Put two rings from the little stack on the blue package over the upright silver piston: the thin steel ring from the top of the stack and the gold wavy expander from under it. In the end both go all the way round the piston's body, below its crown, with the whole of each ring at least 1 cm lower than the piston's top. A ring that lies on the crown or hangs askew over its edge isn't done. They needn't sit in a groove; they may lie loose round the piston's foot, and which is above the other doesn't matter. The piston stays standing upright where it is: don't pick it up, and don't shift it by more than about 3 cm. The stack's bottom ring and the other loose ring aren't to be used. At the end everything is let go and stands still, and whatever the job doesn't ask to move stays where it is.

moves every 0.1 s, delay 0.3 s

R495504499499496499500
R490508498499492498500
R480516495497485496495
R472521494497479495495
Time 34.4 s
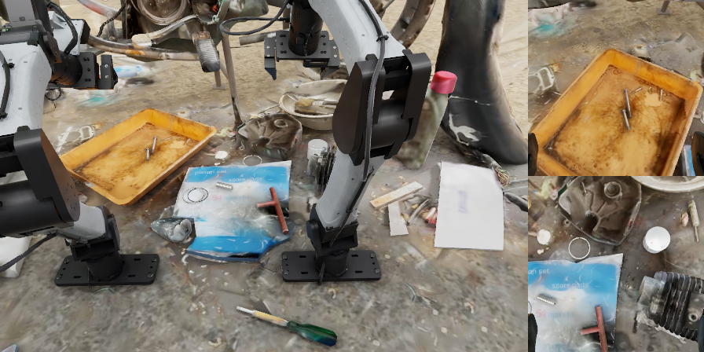C540 R516584431497588547600502503098 L405585432501558582600498499098

R469522493497475494494
R468522492497474493500
R468522492497473493495
R468523493497473493500
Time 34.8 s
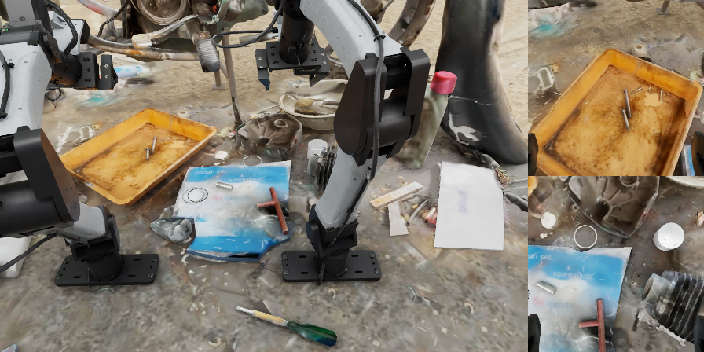C540 R510589430495590543599498517093 L405585432501558582600498499098

R468525493496473493494
R468527493495473493500
R467528493495473493495
R467528493495472493500
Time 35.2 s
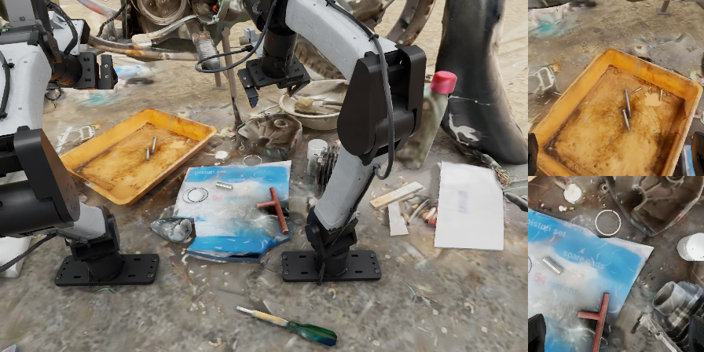C540 R501596427491592538590492542086 L405585432501558582600498499098

R467528493495472493495
R467528492495472493500
R468529492494472493495
R468529491494472493500
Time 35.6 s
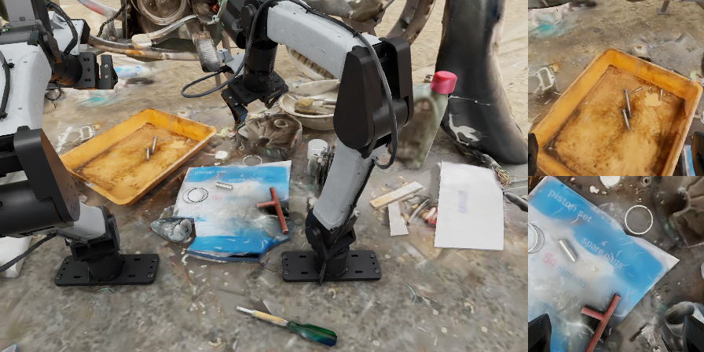C540 R490604425488595530575488565080 L405585432501558582600498500098

R468530492495472494500
R468531491495472494500
R470531490494472493500
R470532490494472493500
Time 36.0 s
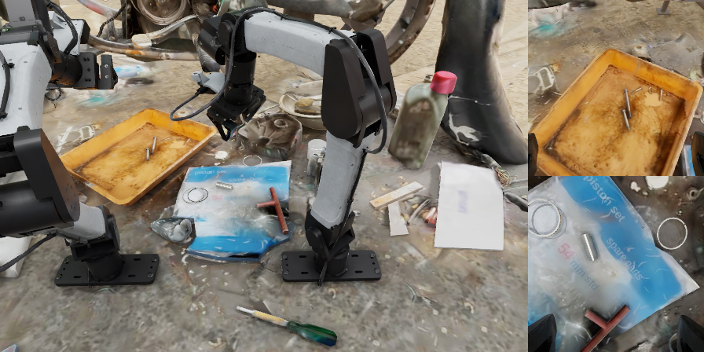C540 R479614422489597521552487585074 L405585432501558582600498500098

R470532492495472494500
R470530493495471495500
R471530492495471495500
R470529493495471495500
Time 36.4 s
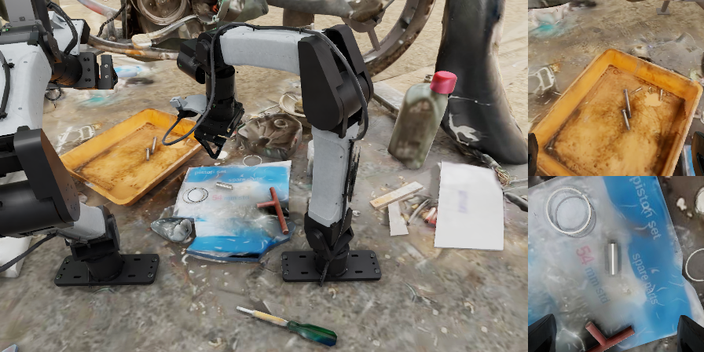C540 R471622420492599514530489595074 L405585432501558582600498500098

R470525495496473497500
R473520498497476499500
R476516499498479500500
R482509500499485501500
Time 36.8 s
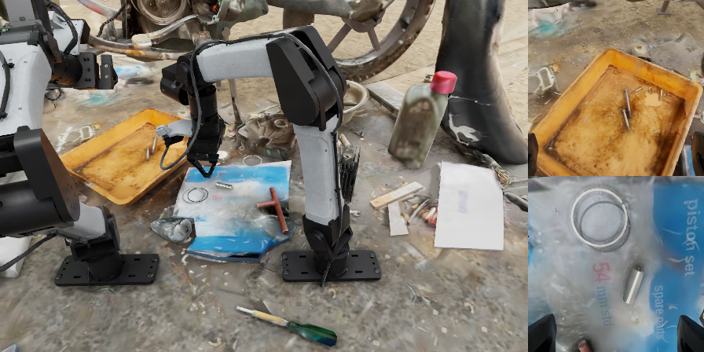C540 R464634417499600505503495600074 L405585432501558582600498500098

R483508500499487501500
R484507500499488501500
R484508500499489501500
R485508500499489501500
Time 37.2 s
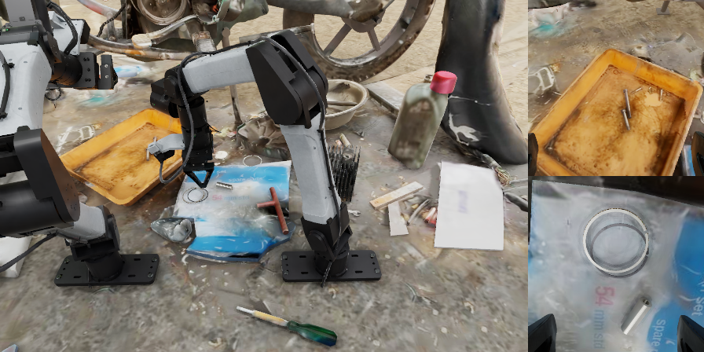C540 R460640416502600502485498599074 L405585432501558582600498500098

R486507501499490502500
R485507501499491502500
R486507500499491501500
R486506500499492501500
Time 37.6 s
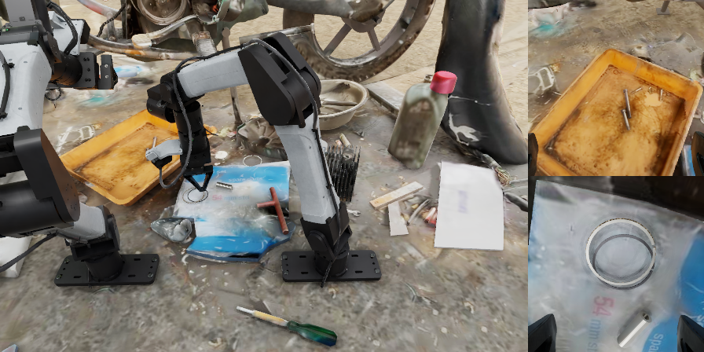C540 R459643415503600501477500597074 L405585432501558582600498500098

R487503500500494502500
R489501501500495503500
R490500501500496503500
R491499500500497502500
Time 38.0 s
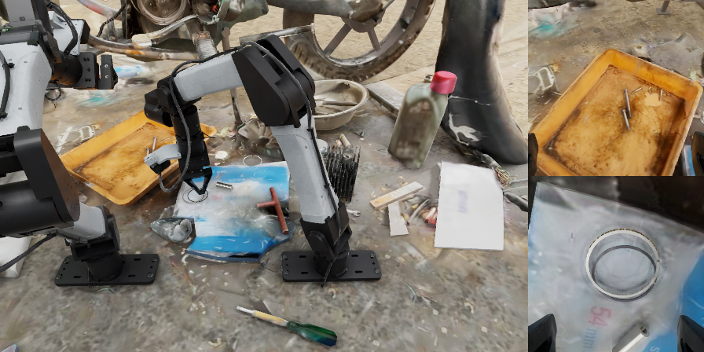C540 R457645415505600500471502596074 L405585432501558582600498500098

R491499500500497502500
R491499500500498502500
R492500500
R495501500
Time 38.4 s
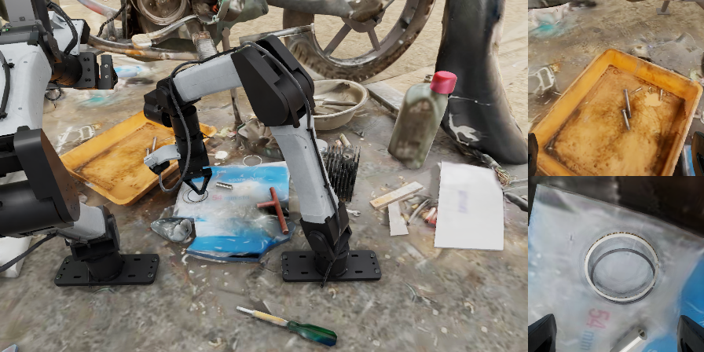C540 R457645415504600500470501595074 L405585432501558582600498500098

R497501500
hold
hold
hold
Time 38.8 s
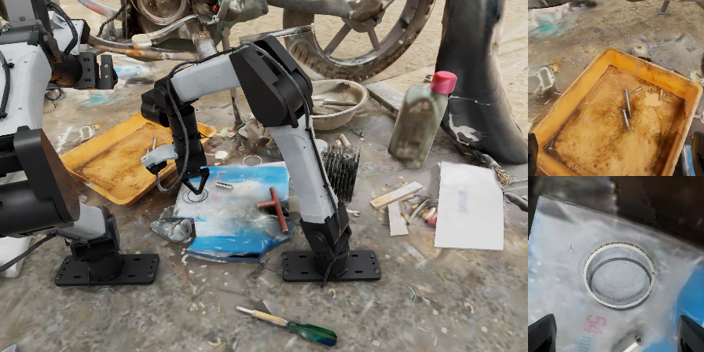C540 R455645415503600500468501595074 L405585432501558582600498500098

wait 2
R497507500
R495512499
R495515498
R498514497499500499500
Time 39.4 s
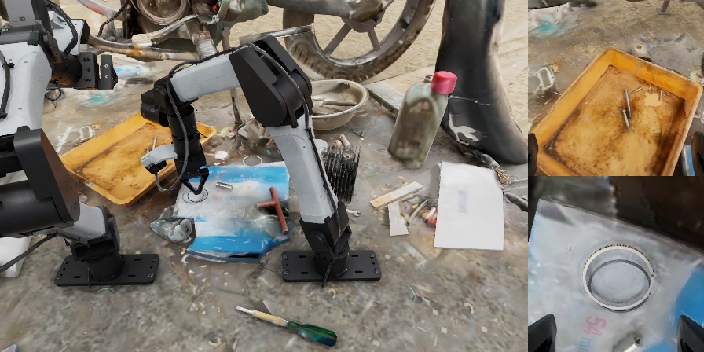C540 R454645415502600500468501595074 L405585432501558582600498500098

R501510497
R504510497
R505512496
R507514495498501498500
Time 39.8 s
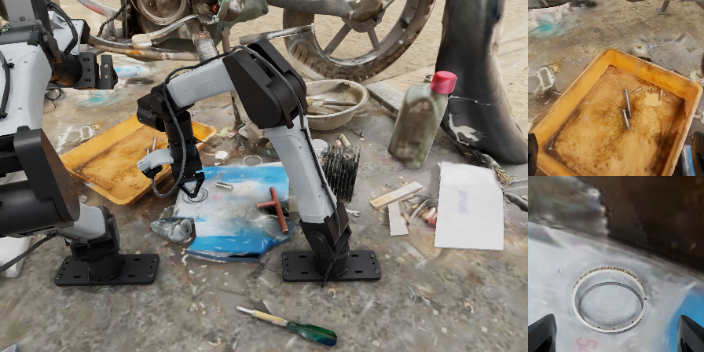C540 R451649416501600501467499594074 L405585432501558582600498500098

R509516494497501497500
R510517493497501496500
R510515493497501496500
R511512493498501496500
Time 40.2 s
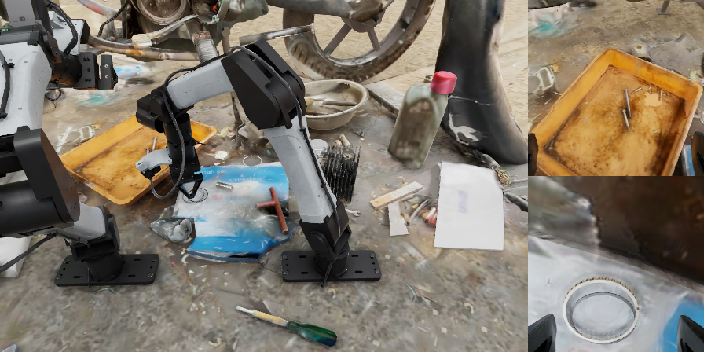C540 R450650417499600502467498594074 L405585432501558582600498500098

R510509493498501497500
R510508494498501497500
R510508494498501497500
R510507494498501497500
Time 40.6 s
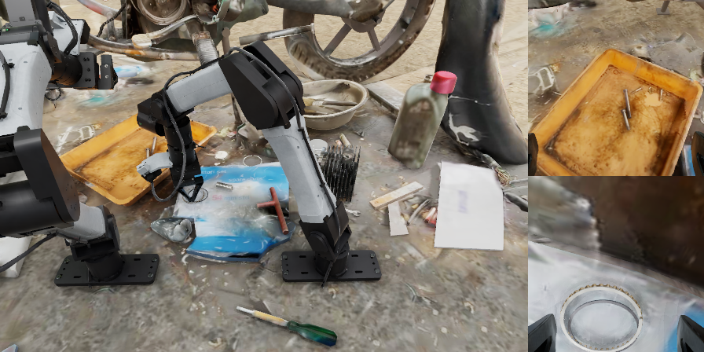C540 R450652416499600502467498594074 L405585432501558582600498500098

R508505496498501498500
R504502498
R502500499
hold
